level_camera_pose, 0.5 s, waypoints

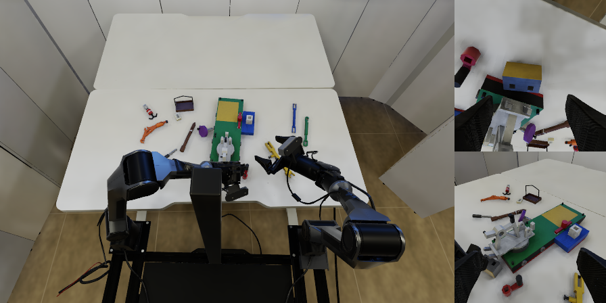R 155 762 449, -67 38 64, 70 0 72, 99. L 6 881 407, -9 91 40, -93 7 -37, 75. Camera 968, 2 87 50, 100 -2 0
R539690362433538564570500572099 L502720352491591540407507463075

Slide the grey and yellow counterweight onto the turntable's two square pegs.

R539692360431536563568499574100 L504727354488589545404501472074
